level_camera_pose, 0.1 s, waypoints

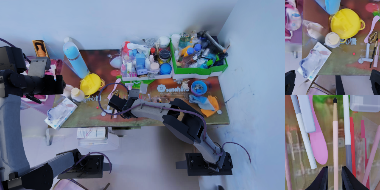R -48 839 322, 7 86 50, 100 -2 -9, 16. L -354 545 291, -3 89 46, 100 1 4, 90. Camera 854, 0 91 42, 100 0 0
R488710331507586550600498491016 L412636323497589546600501504090

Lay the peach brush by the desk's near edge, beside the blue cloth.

R488710331507586550600498490010
